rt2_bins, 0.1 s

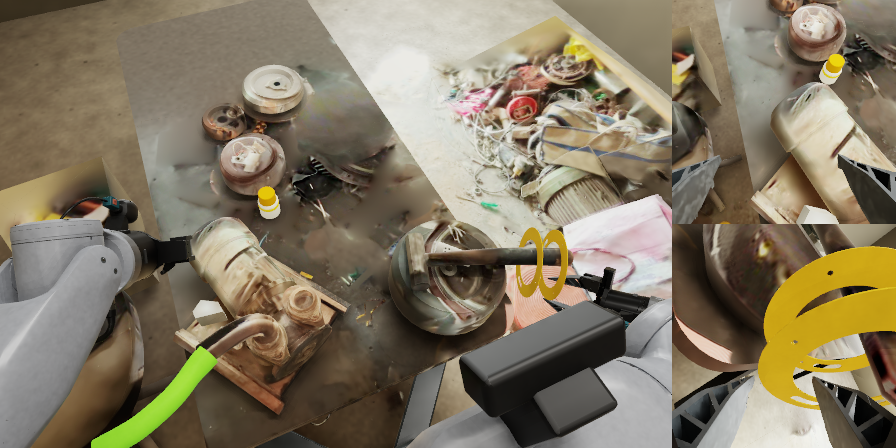R 207 -365 78, 78 49 -38, 58 -35 73, 41. L 451 287 274, 52 -18 -83, -28 -96 3, 83. Camera 40 160 867, 50 -21 -84, -39 -92 -1

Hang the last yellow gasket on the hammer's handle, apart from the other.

0 120 121 131 128 128 128 127 128 128 128 128 128 128 0
